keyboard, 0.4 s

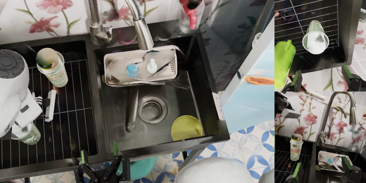R -102 879 193, -16 0 99, 93 -34 15, 88. L -366 891 277, -34 94 -2, 8 0 -100, 88. Camera 1226, 0 93 37, 100 0 0

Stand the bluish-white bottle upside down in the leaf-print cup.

L> d16 r55 s21
